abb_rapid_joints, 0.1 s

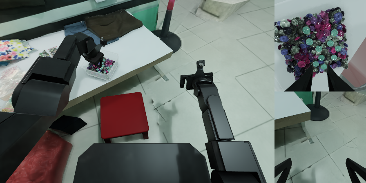R joints -6 8 0 -86 0 1 33, 611 -264 79, 85 -7 -52, 0 -99 14, 99. L joints 48 -13 -14 37 14 -36 -74, 697 242 68, 11 -7 -99, -57 -82 0, 27. Torso joints 255. Base. Camera 219 25 588, 50 0 -86, 0 -100 0
T_ROB_R: MoveAbsJ [-5.8,8.1,0.2,-86.2,0.1,0.7,33.3], vmax, fine, tool0;
T_ROB_R: g_MoveTo 99.4;
T_ROB_L: MoveAbsJ [47.8,-12.5,-14.3,36.7,14.0,-35.8,-74.1], vmax, fine, tool0;
T_ROB_L: g_MoveTo 26.7;
Set_torso [255.1];
Set_base [0.0,0.0,0.0];

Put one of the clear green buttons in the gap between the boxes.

T_ROB_R: MoveAbsJ [-5.8,8.1,0.3,-86.2,0.1,0.7,33.4], vmax, fine, tool0;
T_ROB_R: g_MoveTo 99.3;
T_ROB_L: MoveAbsJ [47.8,-12.6,-14.3,36.6,13.2,-35.8,-72.8], vmax, fine, tool0;
T_ROB_L: g_MoveTo 26.3;
Set_base [-0.1,0.0,0.0];
